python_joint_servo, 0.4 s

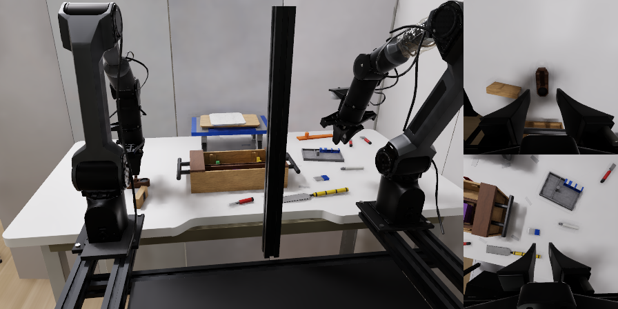R joints 8 67 -33 1 40 -8, 229 -270 132, 32 8 -94, 26 -97 0, 22. L joints -3 98 -47 0 43 -97, 268 296 59, 0 0 -100, 100 6 0, 47. Camera -617 126 475, 91 -10 -40, -11 -99 0
right.servo_j([0.131, 1.163, -0.572, 0.021, 0.699, -0.147])
right.gripper.move(0.022)
left.servo_j([-0.047, 1.713, -0.822, 0.003, 0.751, -1.689])
left.gripper.move(0.047)

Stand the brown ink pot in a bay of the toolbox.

left.servo_j([-0.047, 1.750, -0.792, 0.003, 0.684, -1.696])
left.gripper.move(0.048)
